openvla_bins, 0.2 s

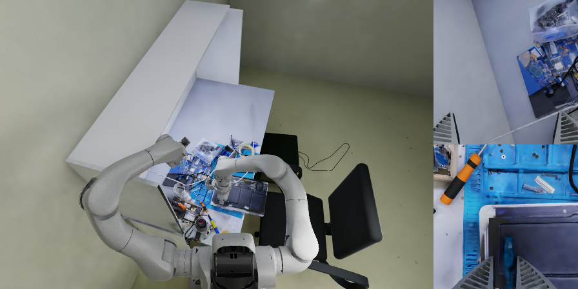R 37 334 1467, 3 58 81, 27 -79 55, 23. L -237 53 1238, -24 5 97, 69 72 13, 119. Camera 1435, -3 -57 -82

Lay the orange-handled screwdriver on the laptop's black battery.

116 123 115 126 138 147 54 128 128 128 128 128 128 254
